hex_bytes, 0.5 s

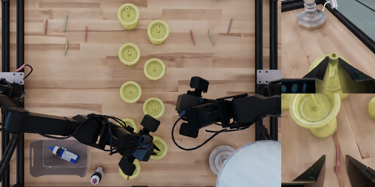R 131 778 -39, -52 85 3, 24 12 96, 24. L 46 740 -183, 75 51 -42, -48 -1 -88, 9. Camera 852, 0 100 0, 100 0 0

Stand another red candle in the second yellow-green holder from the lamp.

7D780685874D70D7E9A1F800800800800800800F57
